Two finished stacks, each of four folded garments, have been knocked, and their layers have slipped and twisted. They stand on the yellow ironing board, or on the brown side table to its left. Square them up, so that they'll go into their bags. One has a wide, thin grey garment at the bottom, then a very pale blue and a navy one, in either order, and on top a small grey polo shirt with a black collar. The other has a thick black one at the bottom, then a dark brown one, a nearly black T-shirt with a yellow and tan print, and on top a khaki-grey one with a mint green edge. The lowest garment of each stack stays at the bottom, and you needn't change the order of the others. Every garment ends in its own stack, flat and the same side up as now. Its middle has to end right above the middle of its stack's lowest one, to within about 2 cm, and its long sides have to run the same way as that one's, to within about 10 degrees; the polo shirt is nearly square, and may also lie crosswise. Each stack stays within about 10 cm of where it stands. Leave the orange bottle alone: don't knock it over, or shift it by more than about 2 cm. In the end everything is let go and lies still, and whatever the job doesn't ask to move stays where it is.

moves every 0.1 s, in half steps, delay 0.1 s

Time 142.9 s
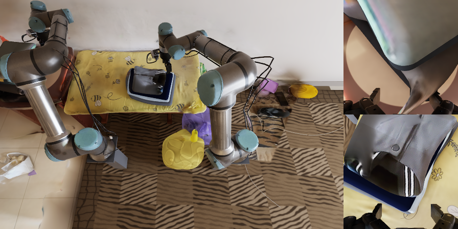C565 R491744447499600500470499595088 L284741478467591475426491566087

L481500506499492498500
L483500505500492500500
L485500504500492500500
L485500504500492500500
L485500504500492500500
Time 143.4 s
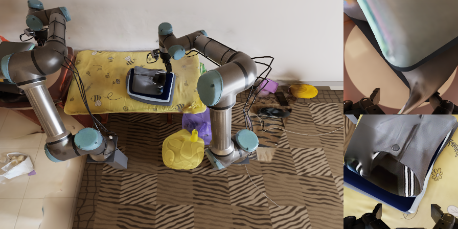C565 R491744447499600500470499595088 L281741479468591473422491563087

L487500504500494500500
L488500503
L490500503500496500500
L490500503
L492500502500496500500
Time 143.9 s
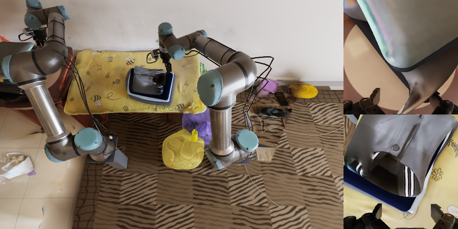C565 R491744447499600500470499595088 L279741480469591473421491561087

L492500502
L492500502500496500500
L492500502
L492500502499496498500
L492500502
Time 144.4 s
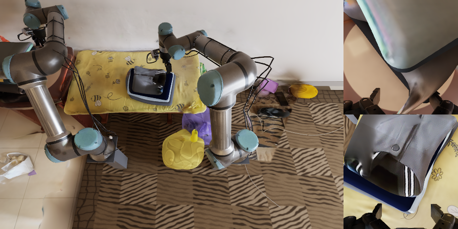C565 R491744447499600500470499595088 L277740480469591472420491559087

L494502502499496498500
L494502502
L494502502500496500500
L494502502
L494502502
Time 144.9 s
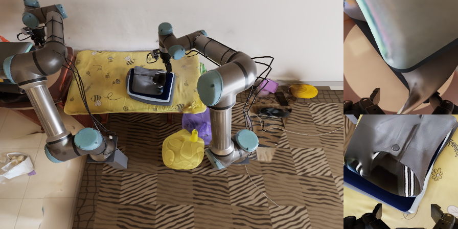C565 R491744447499600500470499595088 L276740481470591471419491558087

L494502502500496500500
L496502501
L496502499
L498502499
L499502498
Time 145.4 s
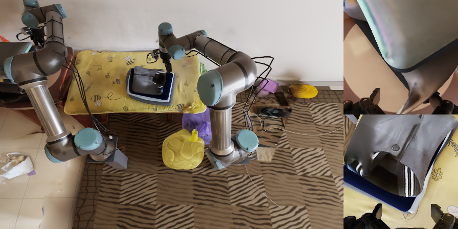C565 R491744447499600500470499595088 L276740481471591471418491556087

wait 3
L506502505
L511504509
L511504509
L513510509
L512514507
L509516504
L507516502
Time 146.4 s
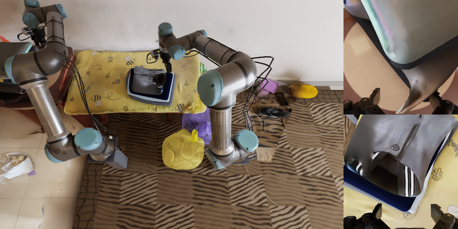C565 R491744447499600500470499595088 L277742481471591471417492556087

L506512498
L505506494
L504498491
L503488489
L502484485
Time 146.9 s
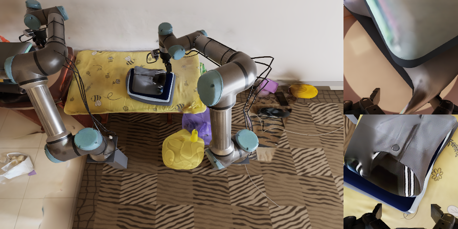C565 R491744447499600500470499595088 L277744480471591470417492556087

L501480483
L499482484
L498484486
L499486488
L498488492
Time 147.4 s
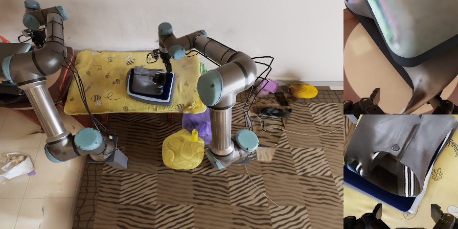C565 R491744447499600500470499595088 L277742478471591470417492556087

L498490492
L498490494
L499492496
L499492498
L500492500
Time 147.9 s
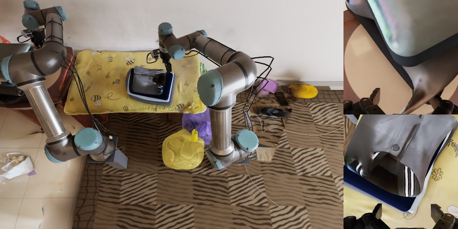C565 R491744447499600500470499595088 L277742477471591470417492556087

L500494500
L500494500
L500496500
hold
hold
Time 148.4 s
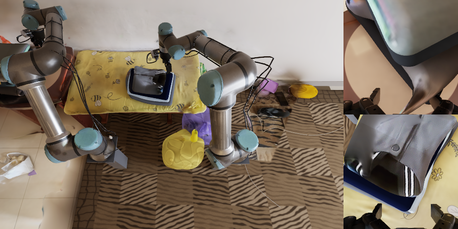C565 R491744447499600500470499595088 L277741477471591471418491556087

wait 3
L496500499499502498500
L491498498
L489498497499504498500
L484498496
L482500497499504498500
L483500499
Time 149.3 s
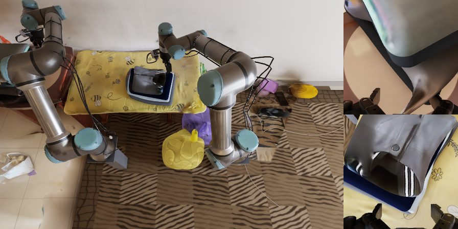C565 R491744447499600500470499595088 L276740476471591471418492557087

L483502499498504499500
L485502500
L487502500
L489502499
L489502499
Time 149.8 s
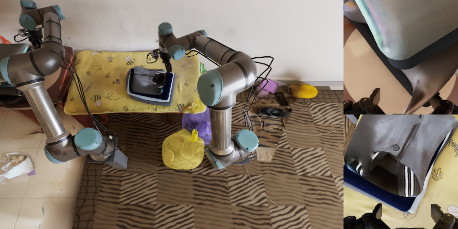C565 R491744447499600500470499595088 L274740476471591471419493559087

L489502499499502498500
L489502499
L489502499
L489502499
L491502498499502498500
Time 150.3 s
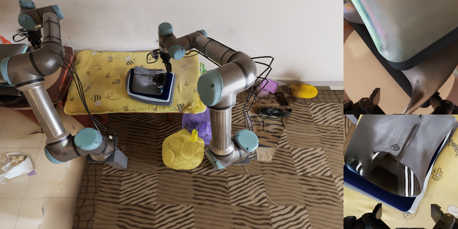C565 R491744447499600500470499595088 L273739476471591471420493559087

L491502498
L492504500
L492502500
L492502500
L492502500498500499500
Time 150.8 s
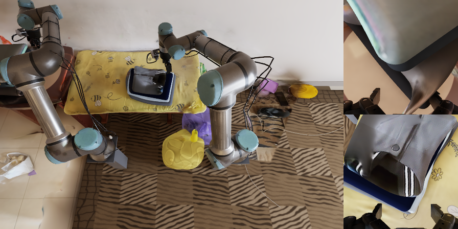C565 R491744447499600500470499595088 L272739476471591472420494560087

L494502500
L496502499
L496502499
L498504499
L498504501
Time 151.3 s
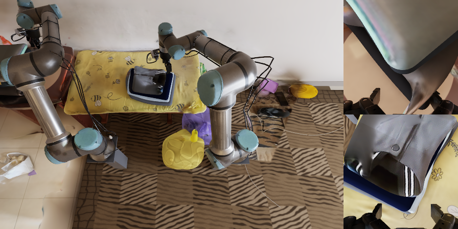C565 R491744447499600500470499595088 L271739476472591471420494560087

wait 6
L498498501
L496498499
L494498500
L492498500
L489498499
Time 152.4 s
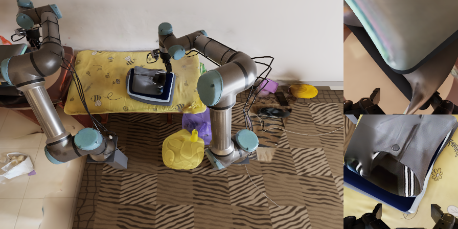C565 R491744447499600500470499595088 L270739476472591471420495560087

L492498500
L492498500
L492498500
L492498500
L492498500
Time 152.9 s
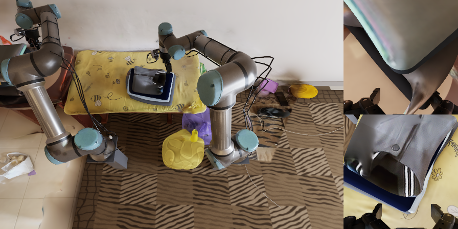C565 R491744447499600500470499595088 L269739477472591471420495560087

L491498498
L492498500
L492498500
L492498500
L492498500
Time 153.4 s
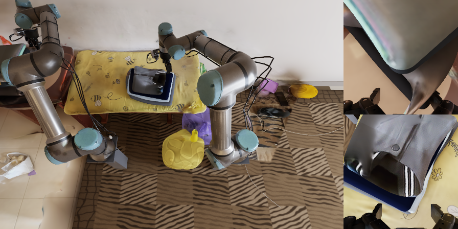C565 R491744447499600500470499595088 L268739477472591471420495560087

L494498500
L494498500
L496498499
hold
hold
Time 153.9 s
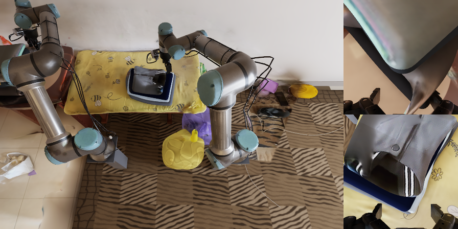C565 R491744447499600500470499595088 L267739477472591471420495560087

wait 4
L509494508
L515490516
L518488518
L527460519504504501500
L532432518507508502500
L538430510509510502500
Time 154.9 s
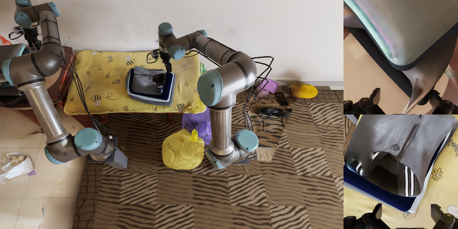C565 R491744447499600500470499595088 L268737478471591471421494560087

L542432502509514502500
L543448498506516500500
L546460495504516499500
L546468493504516499500
L546470493502516499500
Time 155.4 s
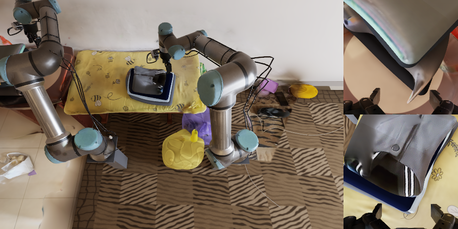C565 R491744447499600500470499595088 L274728478469592476425492565087

L546472493502516499500
L538478493502514499500
L536482487501514498500
L535486484501514498500
L537486477499516498500
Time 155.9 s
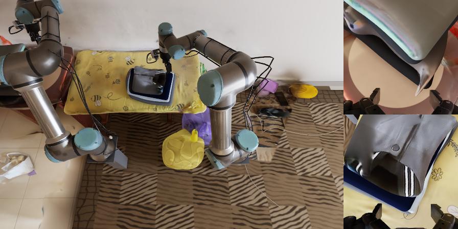C565 R491744447499600500470499595088 L280725477468592479430492571087

L540488474499518498500
L542488471499518498500
L541488469499518498500
L541488469499518498500
L536488473499516498500
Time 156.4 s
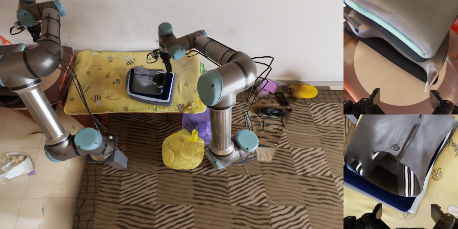C565 R491744447499600500470499595088 L285723473467592481437493577087

L531490470499516498500
L525492465499516498500
L522494462499518498500
L521494458499518498500
L521494458499518498500
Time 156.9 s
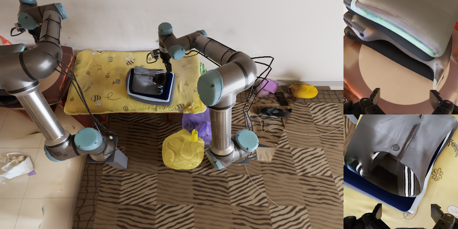C565 R491744447499600500470499595088 L289722467466593484444494582087

L521494456499518498500
L521494456498518499500
L521494456498518499500
L516496456498518501500
L512496455500520500500
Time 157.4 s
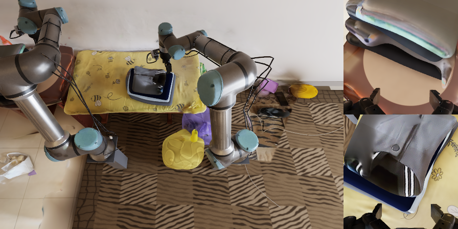C565 R491744447499600500470499595088 L291721461465593486451495587087

L509498454500522500500
L507498452500524500500
L504498451499524498500
L503498453499522498500
L503500453498522499500
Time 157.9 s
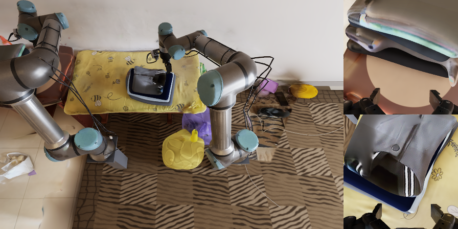C565 R491744447499600500470499595088 L292721455464593489461496592087

L503500453498522499500
L503500453498524501500
L502500451500524500500
L502498451500526500500
L503498460500522500500
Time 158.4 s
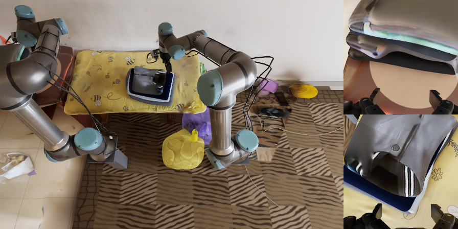C565 R491744447499600500470499595088 L292721448463593492472497596087

L503498460500522500500
L503500460498522501500
L504500455498524501500
L503500453498526501500
L503500453498526501500
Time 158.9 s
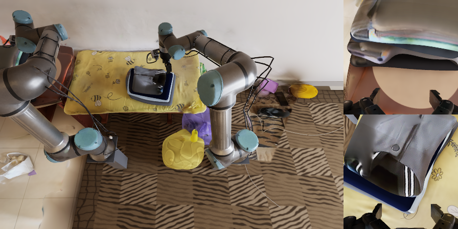C565 R491744447499600500470499595088 L292721441462592496485498599087

L502500451500526500500
L502500451500528500500
L502500451500528500500
L502500451498530501500
L502500456498526501500
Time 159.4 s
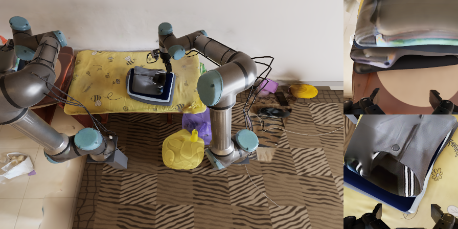C565 R491744447499600500470499595088 L292721434462592501498498600087

L502500456498528501500
L502500456500528500500
L503500453500528500500
L503500453500530500500
L503500460501526502500
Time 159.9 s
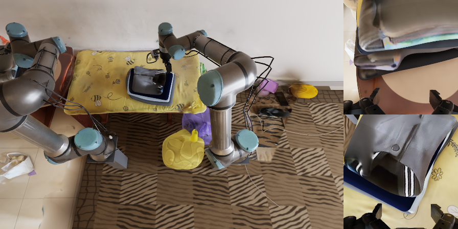C565 R491744447499600500470499595088 L292721427462592505512499599087

L503500460501526502500
L503500460501528502500
L502500456501530502500
L501500454500532500500
L502500464500524500500
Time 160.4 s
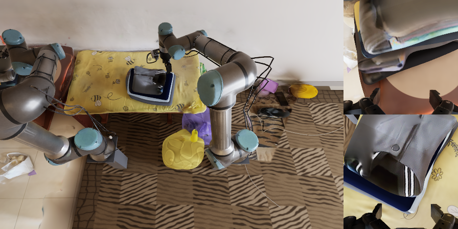C565 R491744447499600500470499595088 L292721420462592511528500596087

L501500462500526500500
L501500462501526502500
L502500458501530502500
L502500456501530502500
L499500454501532502500
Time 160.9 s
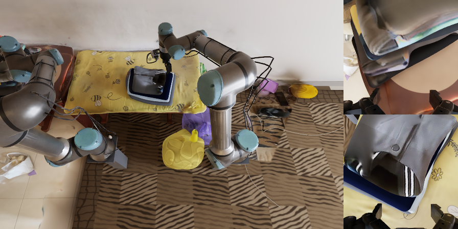C565 R491744447499600500470499595088 L292721415463592516540500592087

L499500454500532500500
L497500453500532500500
L497500455502532499500
L493502456502532501500
L489504455502532501500
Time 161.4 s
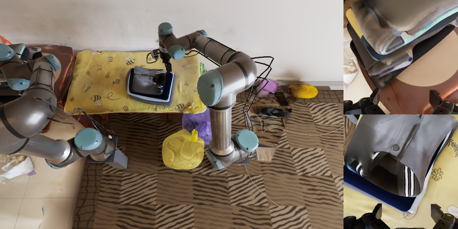C565 R491744447499600500470499595088 L291721407467592522556500583087

L485504456502530501500
L483504457502530501500
L485504465501524502500
L482504466500526500500
L480506466500526500500
